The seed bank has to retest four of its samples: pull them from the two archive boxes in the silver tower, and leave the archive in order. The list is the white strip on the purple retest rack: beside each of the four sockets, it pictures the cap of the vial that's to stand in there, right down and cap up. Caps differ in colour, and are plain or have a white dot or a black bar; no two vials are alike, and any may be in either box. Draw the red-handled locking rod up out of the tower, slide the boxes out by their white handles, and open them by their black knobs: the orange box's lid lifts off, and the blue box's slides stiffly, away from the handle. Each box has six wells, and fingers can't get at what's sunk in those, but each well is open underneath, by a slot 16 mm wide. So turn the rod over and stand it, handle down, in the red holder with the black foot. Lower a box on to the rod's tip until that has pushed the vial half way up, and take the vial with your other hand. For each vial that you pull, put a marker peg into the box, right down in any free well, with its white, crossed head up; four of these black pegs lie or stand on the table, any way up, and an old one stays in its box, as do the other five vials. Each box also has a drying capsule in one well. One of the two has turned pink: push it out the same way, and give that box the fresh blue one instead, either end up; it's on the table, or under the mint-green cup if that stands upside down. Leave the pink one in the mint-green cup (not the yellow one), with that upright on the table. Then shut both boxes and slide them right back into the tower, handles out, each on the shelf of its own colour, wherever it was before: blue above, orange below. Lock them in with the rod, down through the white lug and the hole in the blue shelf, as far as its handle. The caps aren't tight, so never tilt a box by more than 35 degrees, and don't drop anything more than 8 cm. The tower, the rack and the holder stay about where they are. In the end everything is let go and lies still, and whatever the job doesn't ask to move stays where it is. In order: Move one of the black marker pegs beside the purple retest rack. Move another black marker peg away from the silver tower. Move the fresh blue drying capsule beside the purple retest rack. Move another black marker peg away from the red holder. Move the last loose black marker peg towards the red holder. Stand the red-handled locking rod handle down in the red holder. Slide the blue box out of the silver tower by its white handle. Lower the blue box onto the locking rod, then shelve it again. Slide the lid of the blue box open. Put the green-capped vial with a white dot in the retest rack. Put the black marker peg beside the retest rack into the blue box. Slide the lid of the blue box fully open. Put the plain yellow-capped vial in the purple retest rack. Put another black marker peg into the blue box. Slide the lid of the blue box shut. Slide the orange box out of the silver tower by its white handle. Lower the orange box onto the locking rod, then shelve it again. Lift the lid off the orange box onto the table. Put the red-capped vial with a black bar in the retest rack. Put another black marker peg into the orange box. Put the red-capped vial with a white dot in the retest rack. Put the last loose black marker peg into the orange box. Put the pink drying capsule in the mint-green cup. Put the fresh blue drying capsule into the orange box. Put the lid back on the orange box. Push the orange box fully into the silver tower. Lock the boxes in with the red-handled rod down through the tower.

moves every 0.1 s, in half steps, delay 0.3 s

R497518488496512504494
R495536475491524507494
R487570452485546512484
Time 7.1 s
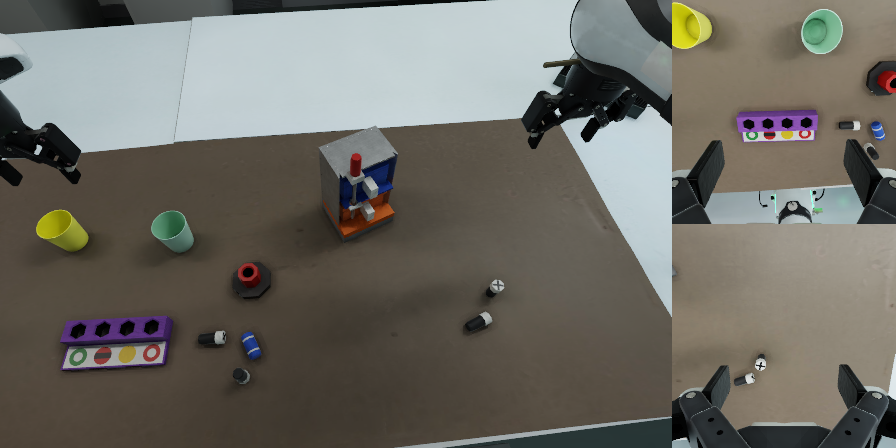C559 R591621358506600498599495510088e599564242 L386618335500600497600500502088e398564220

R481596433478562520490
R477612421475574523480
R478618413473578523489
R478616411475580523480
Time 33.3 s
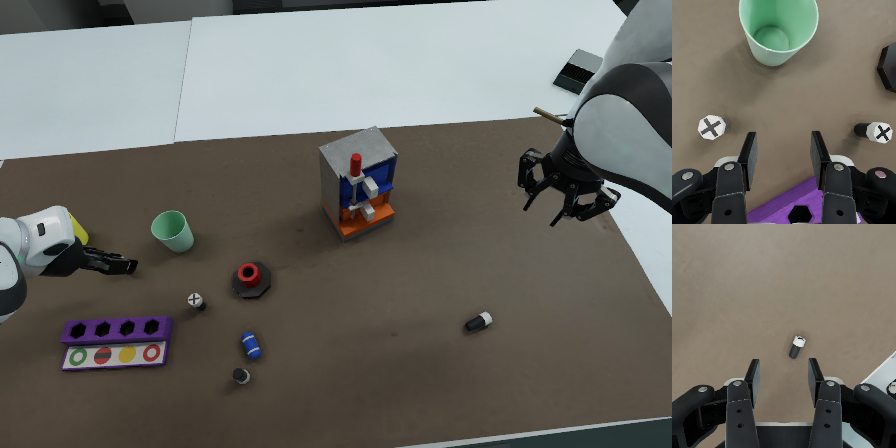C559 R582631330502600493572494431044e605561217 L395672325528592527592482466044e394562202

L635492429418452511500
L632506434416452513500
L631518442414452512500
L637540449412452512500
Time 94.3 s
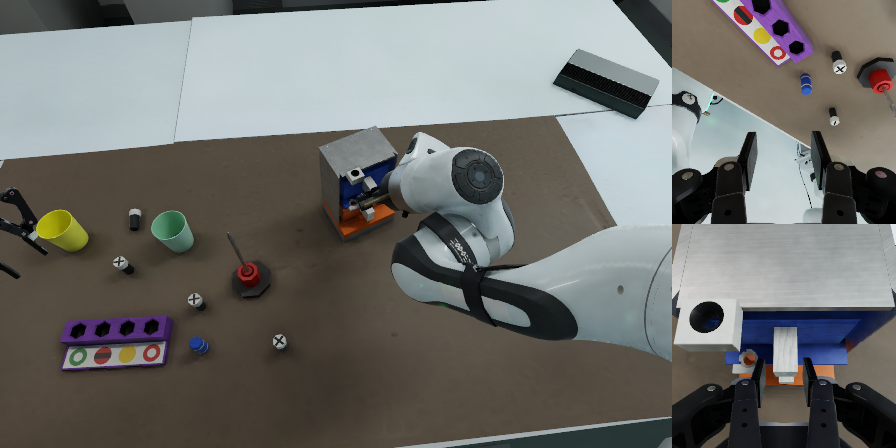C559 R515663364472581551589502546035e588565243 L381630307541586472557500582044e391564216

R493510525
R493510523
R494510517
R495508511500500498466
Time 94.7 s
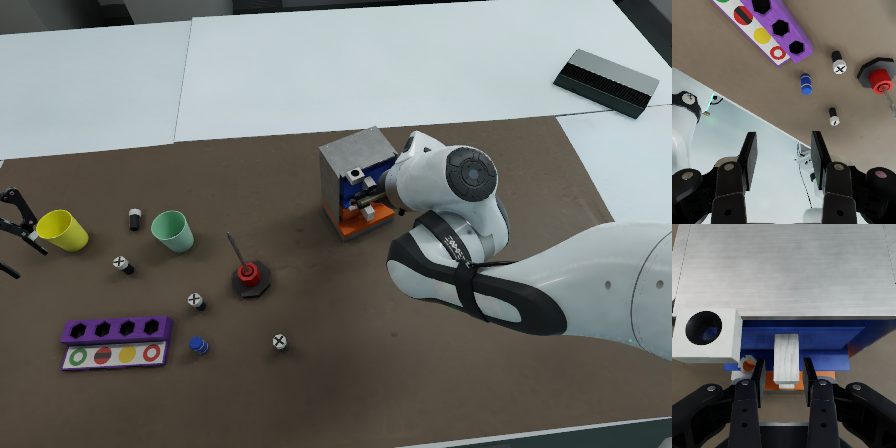C559 R515664365473581551589501546035e586566244 L381630307541586472557500582044e391564216

R498504504500500498466
R500498498500500500467
R502494496500500500481
R503494494500500500481
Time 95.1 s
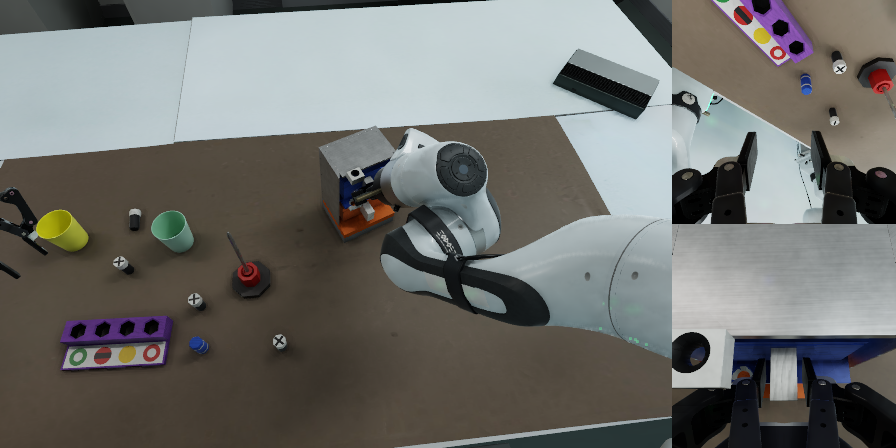C559 R514666368474582551589500545019e584567246 L381630307541586472557500582044e391564216

R503494494500500500481
R503494494
R503494494
R503494494
R503494494
R510496481496500500490
R516496468492500497490
R523498456479500490490
R526500447466500484490
R524502446460500479490
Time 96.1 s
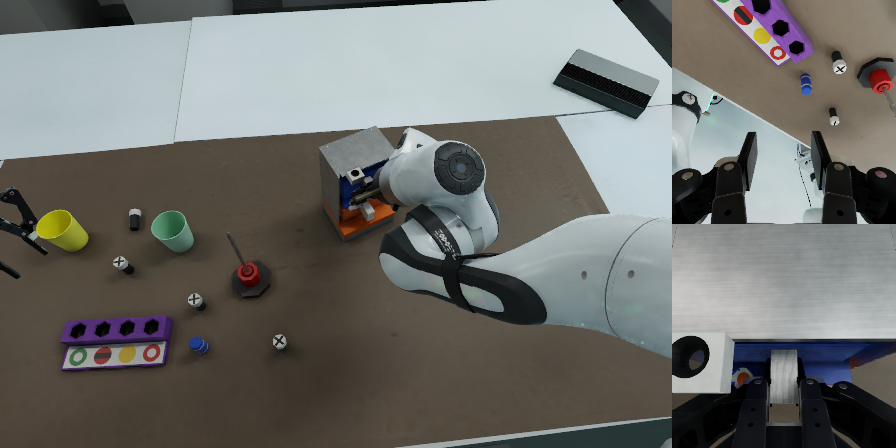C559 R514666368475583550589500545019e584567246 L381630307541586472557500582044e391564215

R520504450458498479490
R510508467469498486490
R500514482483498494490
R495518493490498499490
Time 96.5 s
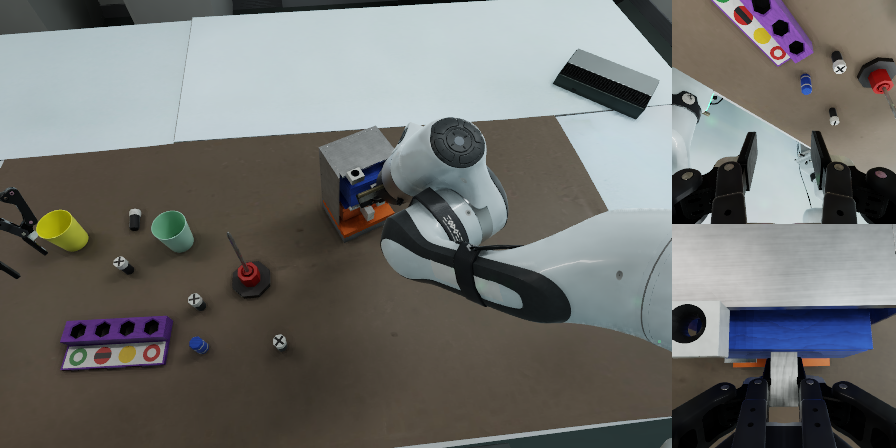C559 R519664360484592535590499544019e587565244 L381630307541586472557500582044e391564216

R492518499
R492518499
R492518501
R492518503
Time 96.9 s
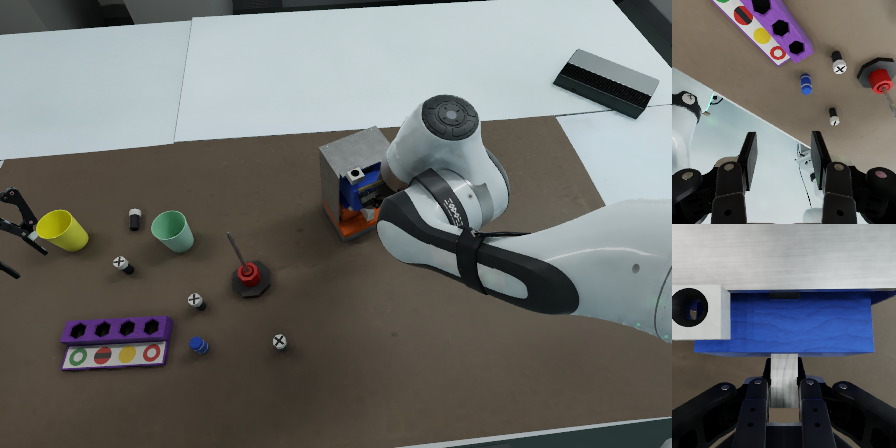C559 R520664358486595529590499544019e587565243 L381630307541586472557500582044e391564216

R492516503
R493512505
R495508506
R497502506
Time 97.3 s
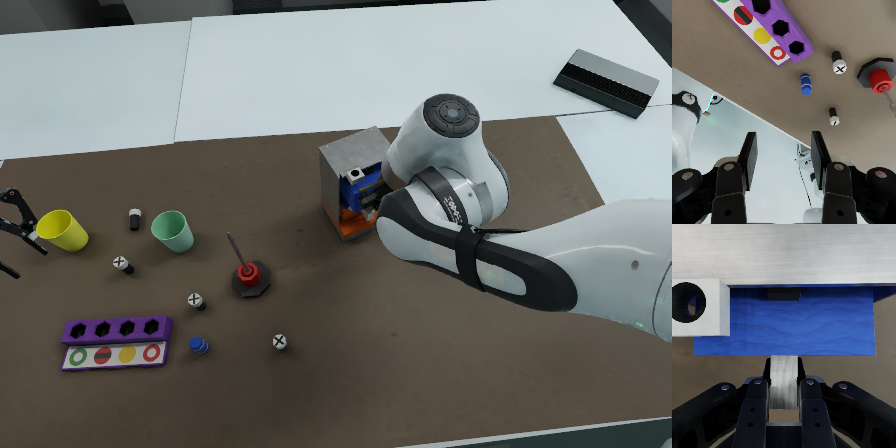C559 R520665358485595527589501545019e587566244 L381630307541586472557500582044e391564216

R499498506
R502496504
R504496502
R504496502
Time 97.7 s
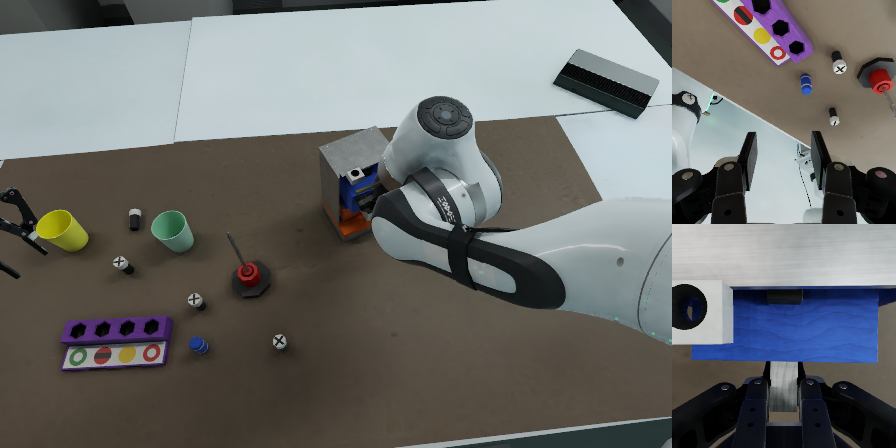C559 R519667358486595526589501545019e585566245 L381630307541586472557500582044e391564216

R504496502
R504496502
R504496502
R502496502
R502496502
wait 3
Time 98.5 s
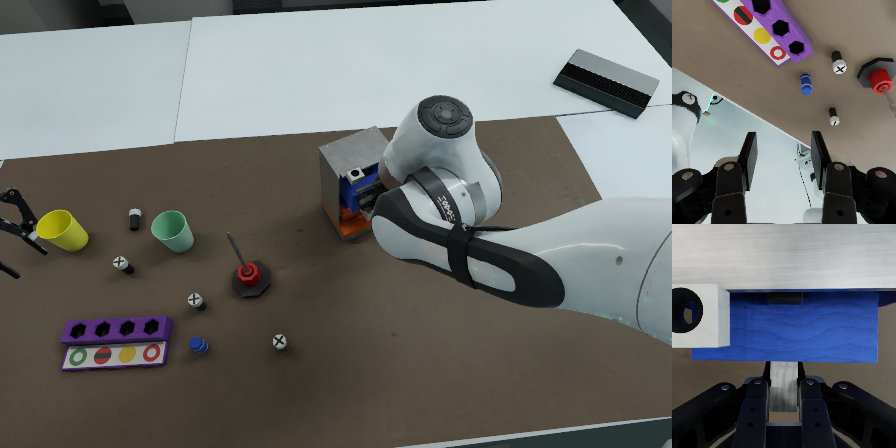C559 R519667358486595526589501545019e585566245 L381630307541586472557500582044e391564216

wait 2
R500496500502500500514
R500496500502500500510
R500496500502500500510
hold
R503502494
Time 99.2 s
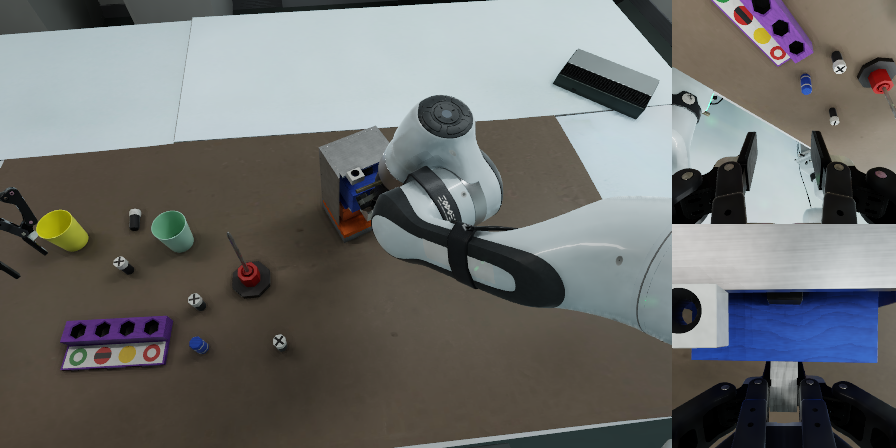C559 R519666359486595527589501545026e585566245 L381630307541586472557500582044e391564216

R503502494
R503502494
R503502494
R503502494
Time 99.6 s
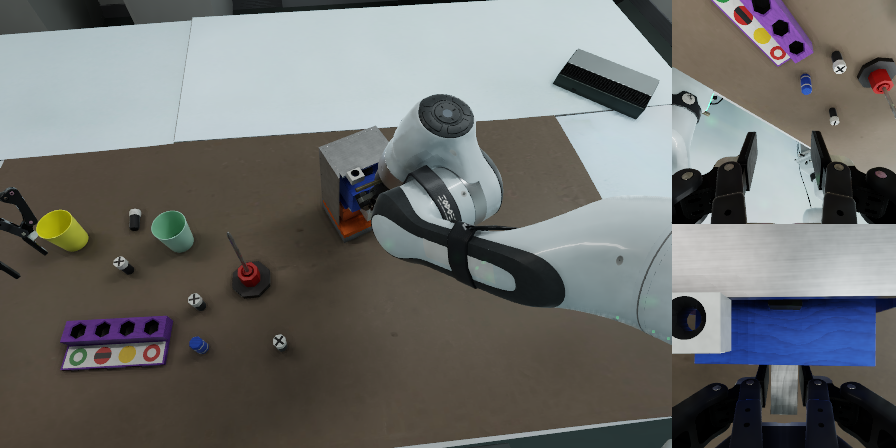C559 R519666359485595527589501545029e585566245 L381630307541586472557500582044e391564216

R503502494
R503502494
R503502494
R503502494
R503502494
R498500502
R495498507
R492498513
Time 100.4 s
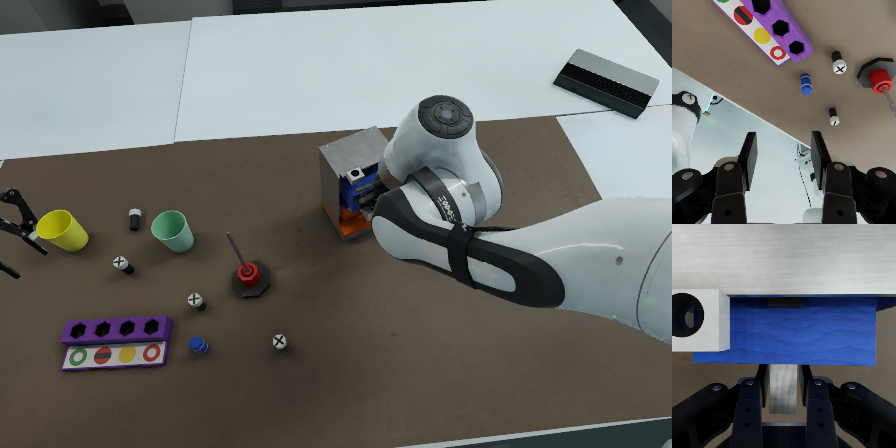C559 R519666359486595527589500545029e585566245 L381630307541586472557500582044e391564216

R490498519
R490498519
R490498521
R490500521
R487500523
R489502523500500500471
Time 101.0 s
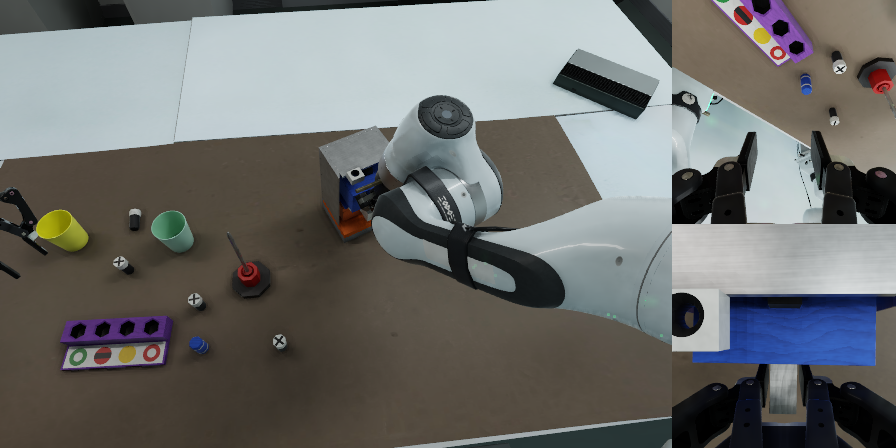C559 R519666359486595528589500545029e585566245 L381630307541586472557500582044e391564216

R490502521500500500471
R490504521498500500472
R490504521498500500481
R490504521498500500481
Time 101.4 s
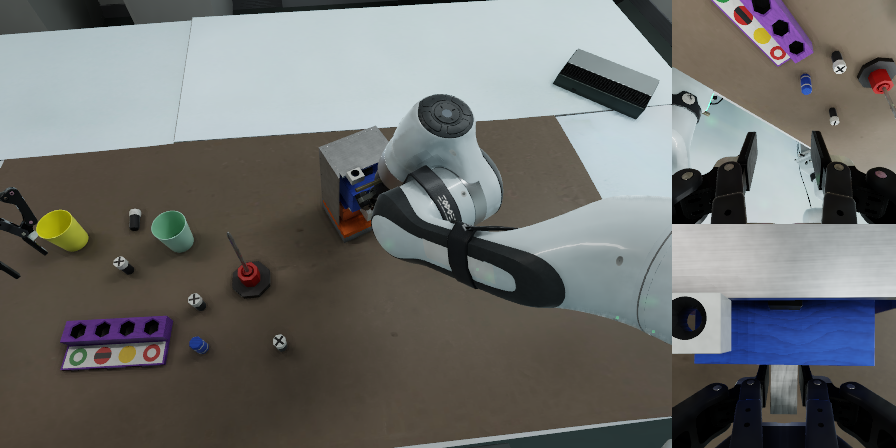C559 R519666359486595528589500545019e585566245 L381630307541586472557500582044e391564216

R490504521500500500481
R492504517
R495504511
R498504504
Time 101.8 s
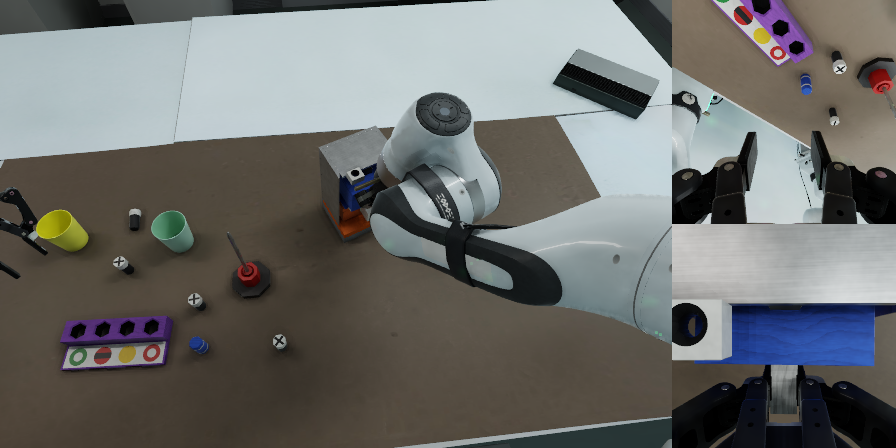C559 R518666361486595528589500545019e584567245 L381630307541586472557500582044e391564216

hold
hold
hold
R503500492 L522494504500494500500
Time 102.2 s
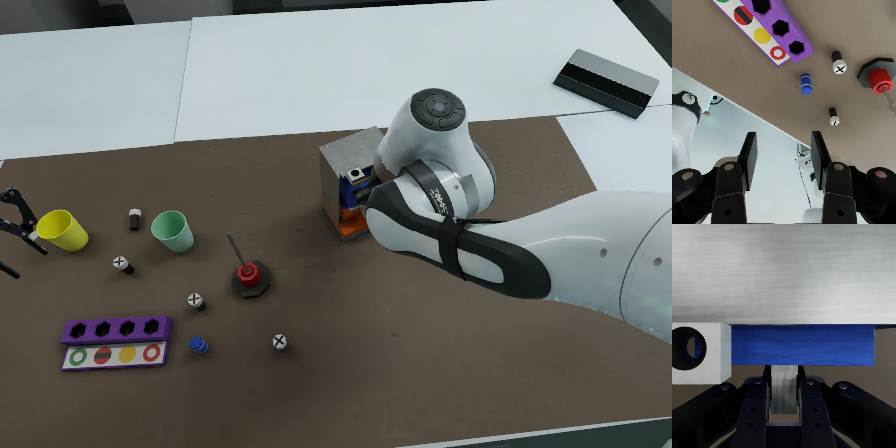C559 R518666362486595528589499545019e583567247 L381630307541586472557500582044e391564216

R506498485 L543490511500490498500
R511494475 L588478524501480494500
R516492466 L627468533501474492500
R521490454 L653460535501468490500
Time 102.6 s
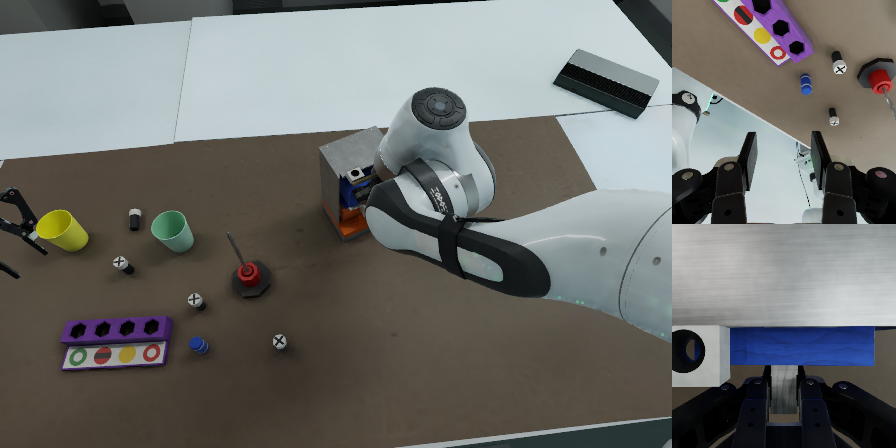C559 R518666362486595528589500545019e583567247 L382630307542586472555501583044e392564216

R526488445 L665454533501466490500
R537486426 L668450527501464488500
R544486410 L666450523502464486500
R555484391 L665452519502462486500
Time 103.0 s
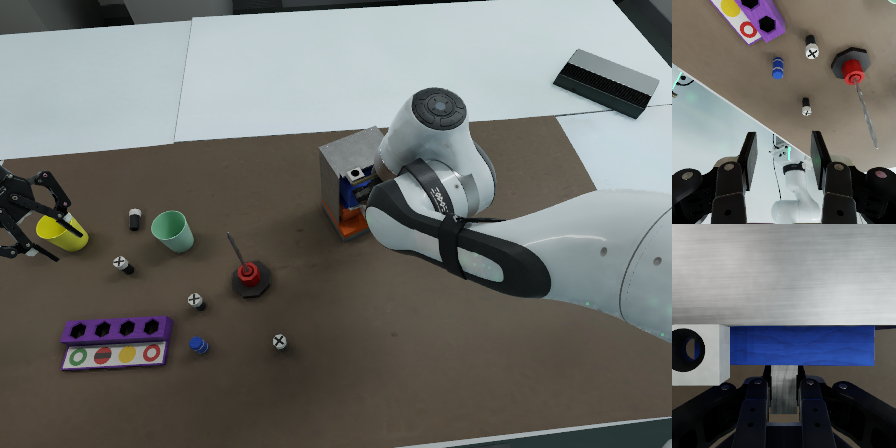C559 R518666361486595527589500545019e584567246 L401626315548585477543500590044e393563215

R560482380 L665454519502462486500
R563478370502496500490 L665454517500462486500
R562472366504492502490 L663454517500462486500
R554458365506474503490 L661454516500464486500
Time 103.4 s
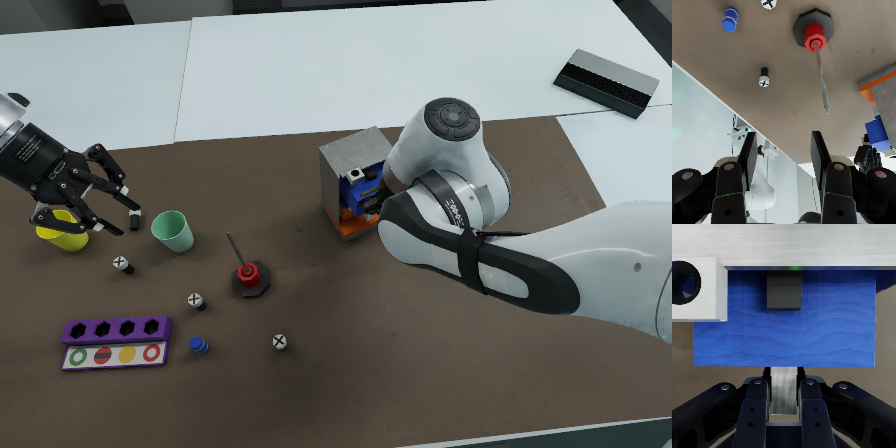C559 R522666353486596526589500546019e590564241 L425620323555583487525499597044e395563213

R543444366506456503490 L659454518500464486500
R515430387508440503490 L659452518500464486500
R489422406506432503490 L657452520498462486500
R462420427504428502490 L649460519498464486500
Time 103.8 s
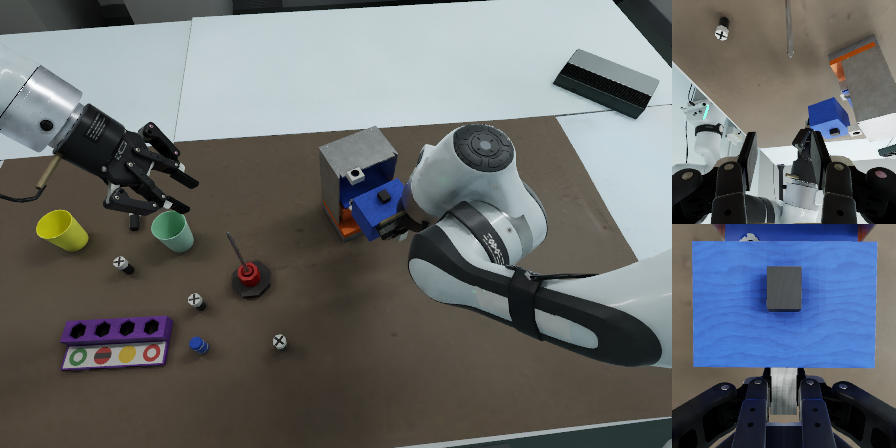C559 R528664338484596523584501554019e601562232 L450614329560580498507498600044e398563211

R444424441502428504490 L639470520497466488500
R432426460500428504490 L595502513499478490500
R425424473500430504490 L556532506499488492500
R415424488500430502490 L522534500499494494500
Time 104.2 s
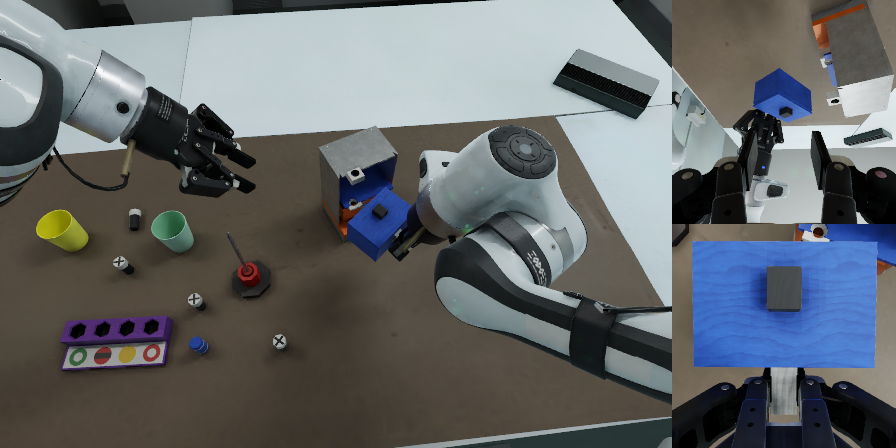C559 R524655329477595518560499580019e609561226 L472608333564576509488498599044e400563211

R407426502500430500490 L506522497498496496500
R397434519500430498490 L505506493
R389438534500432498490 L507494491
R385448555500438496490 L507494491
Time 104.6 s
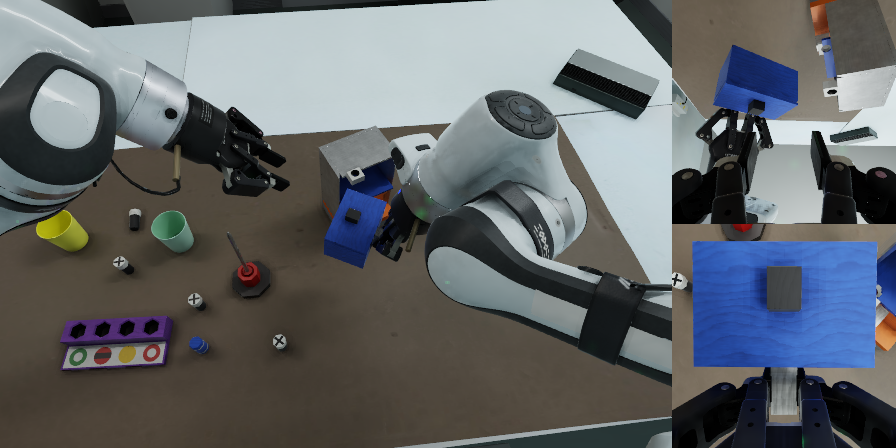C559 R513644325469595509527500596019e607562229 L479613335564576512482500598044e402563212

R383456573500444496490 L507494491
R410480566500460496490 L505494491
R438502553501474494490 L505496491
R470506531501486494490 L503496490
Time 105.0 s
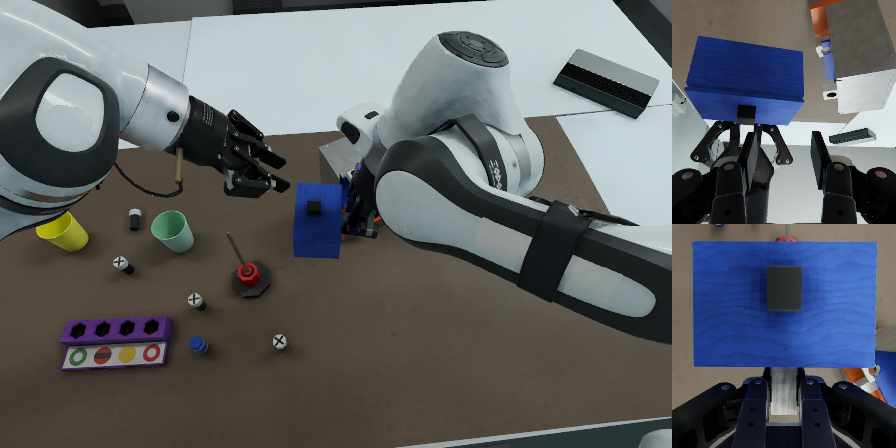C559 R497636330467594497493500600019e593563237 L479612335565575512482500598044e402563212

R494496513500494498490 L501496490
R510480503 L499496490
R517470496 L497498494
R517470494 L496498496
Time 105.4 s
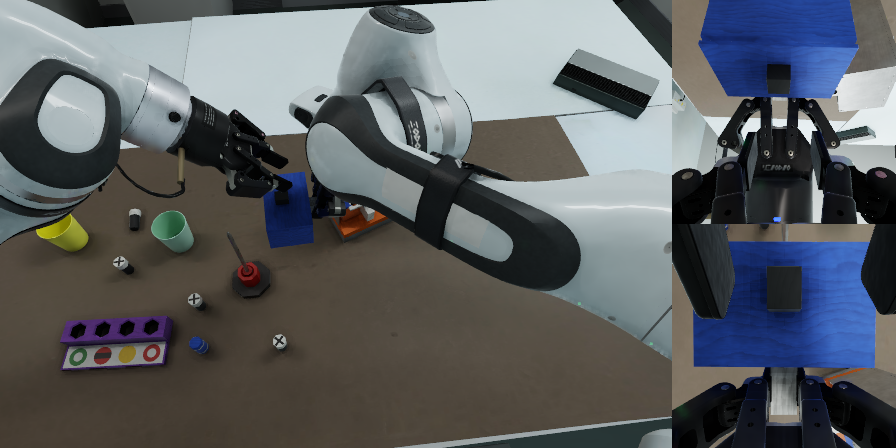C559 R487640337471595495482500598019e579567244 L480612335566575512482500598044e402563212

R515472490 L498500500
R514476487
R512482487
R507490489
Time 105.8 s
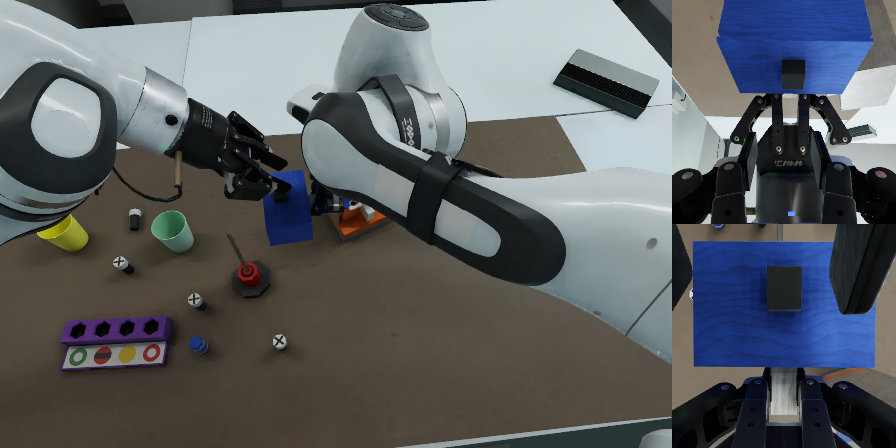C559 R488639339470595495482499598019e578568244 L479612334566574512482500598044e402562211

R505498493
R503506494
R500510496
R500510496
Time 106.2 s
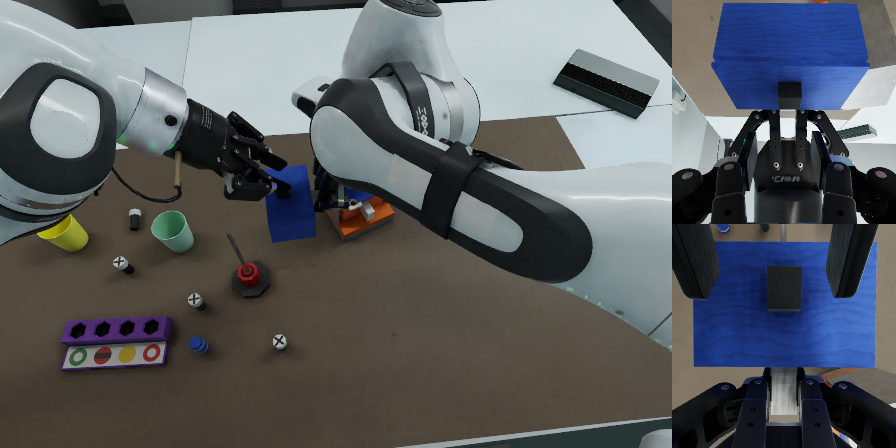C559 R489635338469595494481500598019e580567244 L479612334566574512482499598044e401562210

R498504498
hold
R498498504
R498498504
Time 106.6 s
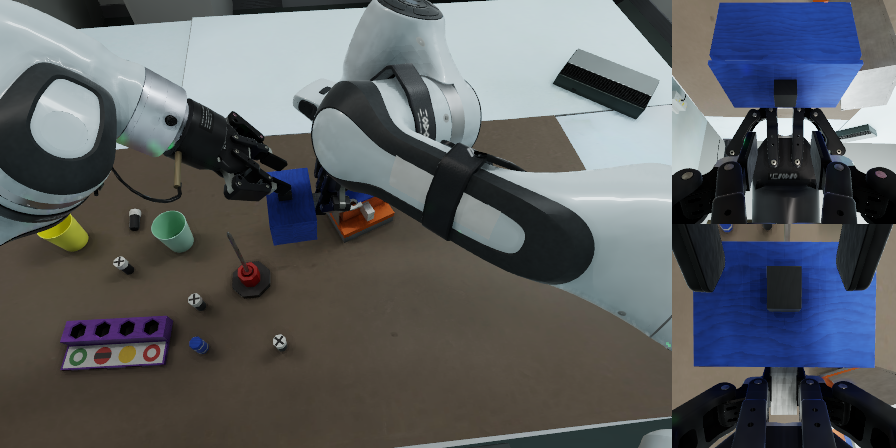C559 R489637337470595493481501598019e580567243 L479612334566574512482499598044e401562210

R500498504
hold
hold
hold
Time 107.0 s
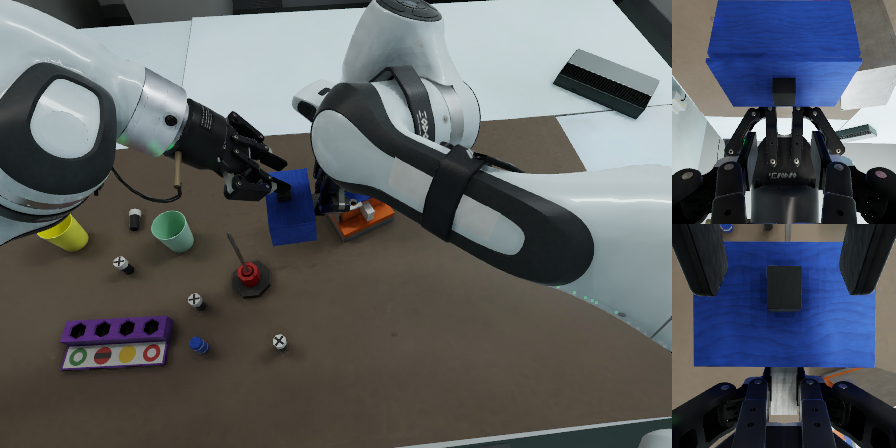C559 R489636337469595494481500598019e580567243 L479612334566574512482499598044e401562210

hold
hold
hold
hold
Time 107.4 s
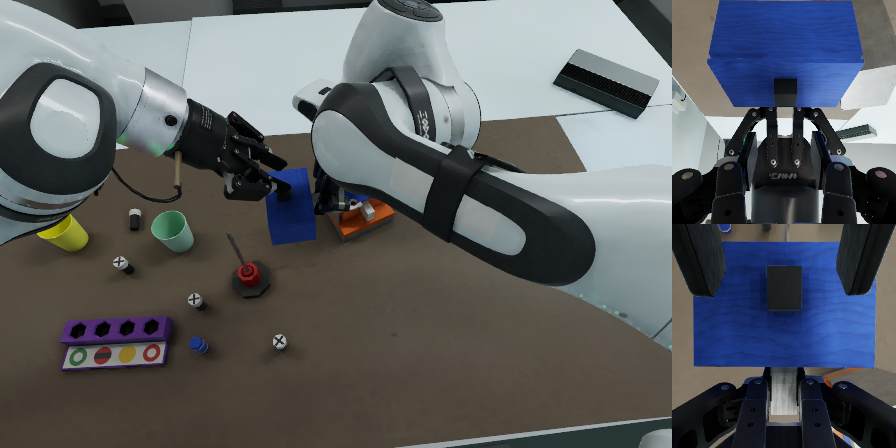C559 R489636337469595494482500598019e580567243 L479612334566574512482499598044e402562211

L502520502500500502500
L502536502499502506500
L502552500499502508500
L500560498501502510500
L500546496501502508500
L501528492501502506500
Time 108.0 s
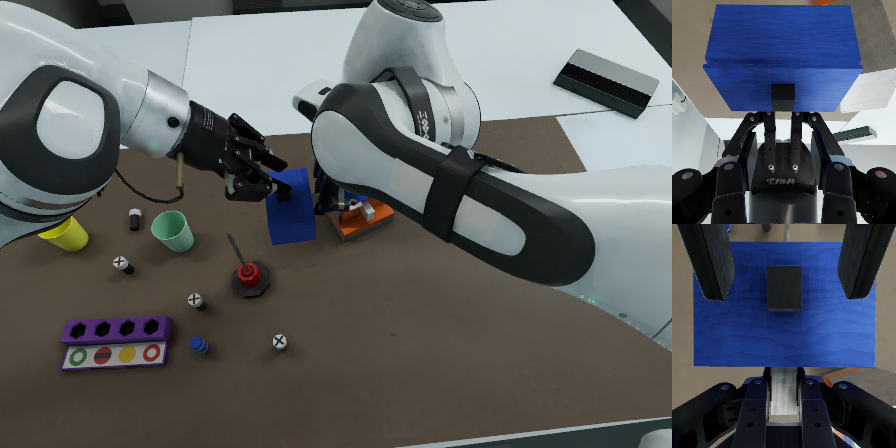C559 R489636337469595494482500598019e580567243 L479615335565575512482500598044e402563212

L499512492
L499504492
L499504492
L499504492
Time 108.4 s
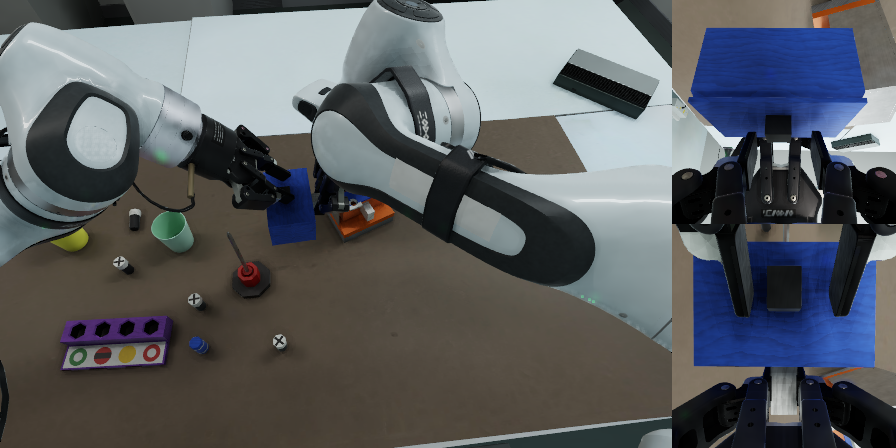C559 R489636337469595494482500598019e580567243 L480620335564576511483500599044e403563213

L497504492
L497504492
L495502493502500504460
L495500493500498502460
L497496494500498500460
L497496494500498500474
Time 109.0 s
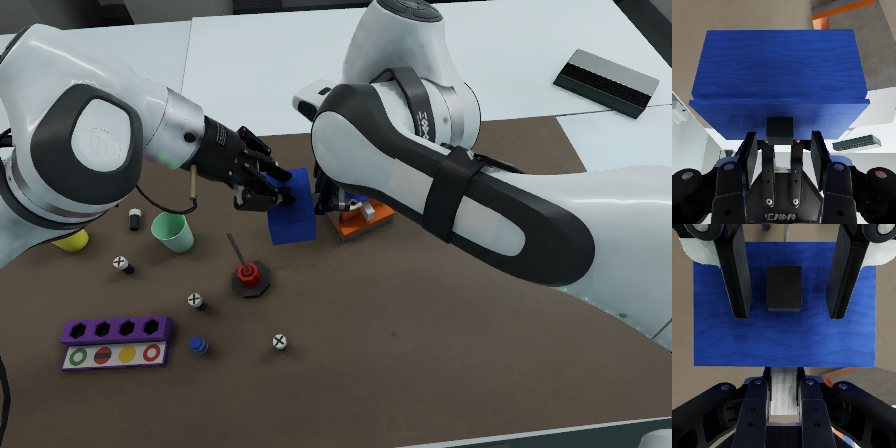C559 R489636337469595494482500598019e580567243 L480621335563577511484499599043e403563213

L496496496500498500482
L496496496498498500483
L498496498498498500482
hold
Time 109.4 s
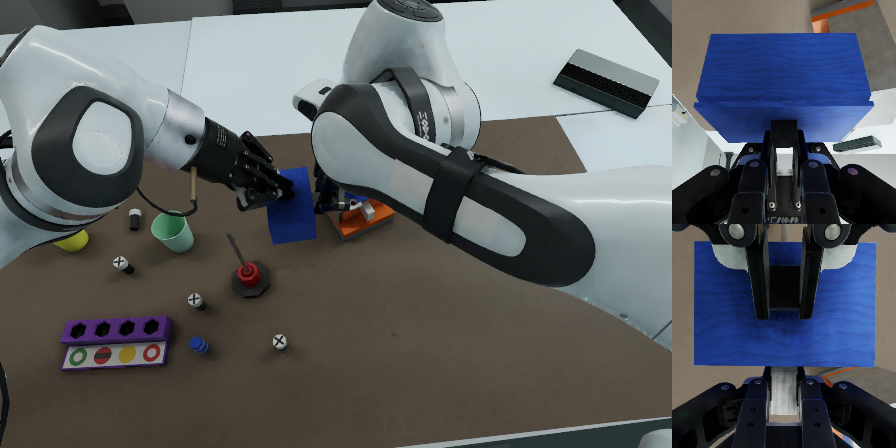C559 R489636337469595495482499598019e580567243 L480621334562577512484498599018e403563212

hold
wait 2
L484498496
L466496494
L449496490
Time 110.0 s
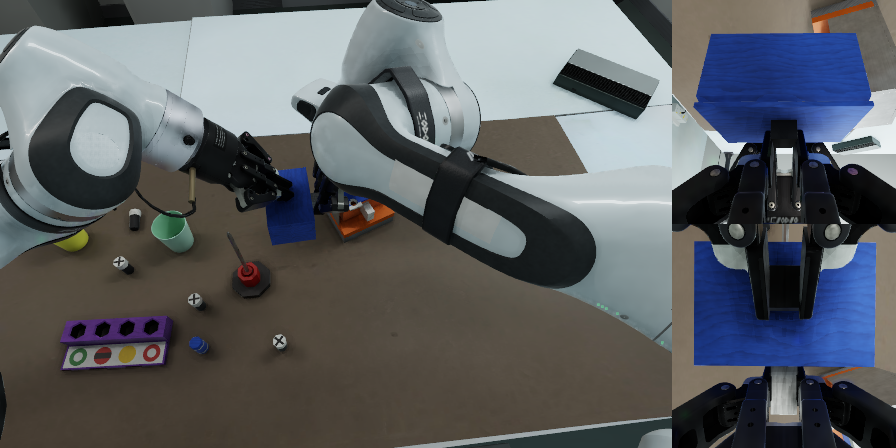C559 R489636337469595495482499598019e580567243 L480621334562577512483499599018e402563212

L431494488
L423494485
L419494485
L429494488
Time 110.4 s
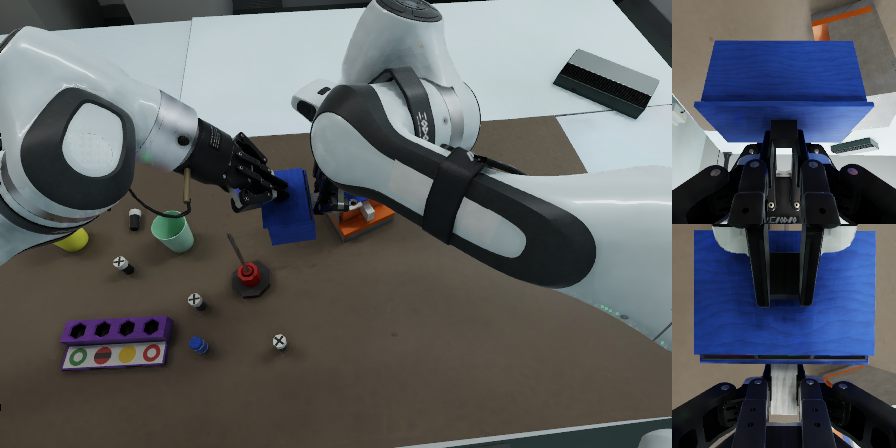C559 R489636337469595495482499598019e580567243 L476621333562578512482499598018e401562210

L437494489
L455494493
L466494496
L474494497
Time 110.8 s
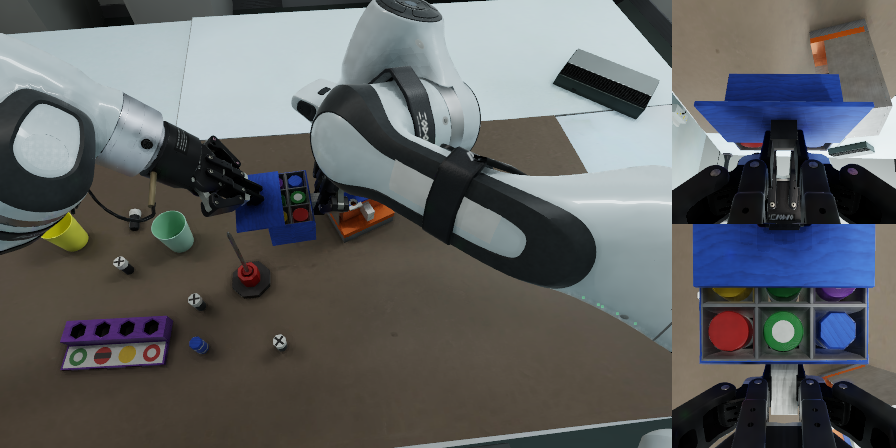C559 R489636337469595495482500598019e580567243 L466621331562578512481500598018e399562207

L476494497504504498490
L478494498504504498490
L482494498504506498490
L484494500504506498490
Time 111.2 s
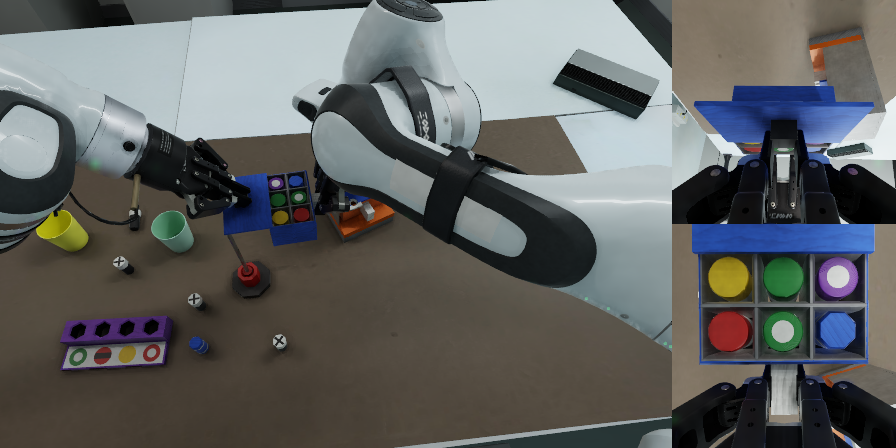C559 R489636337470595494482500598019e580567243 L463621331562578512481500598018e398562205

L486494500504506498490
L488494501504506498490
L488494501504506498490
L490494499504506498490
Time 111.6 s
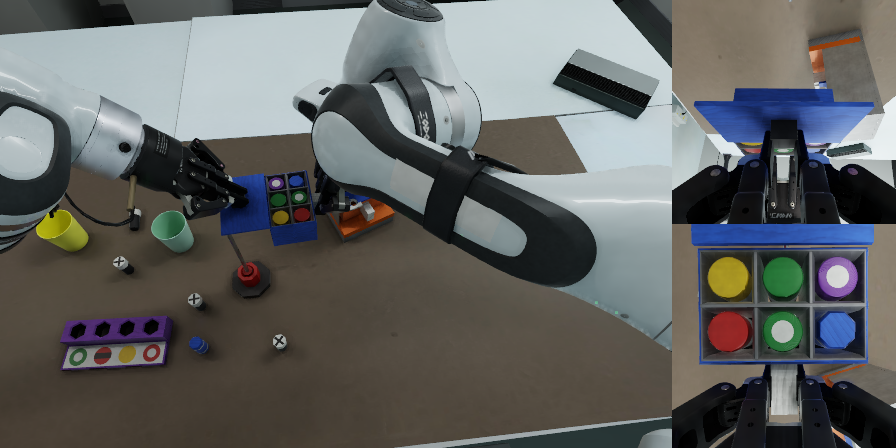C559 R489636337470595494482500598019e580567243 L462621331562578512481500598018e398562205

L494494499
L494494499
L496494500
L498494502
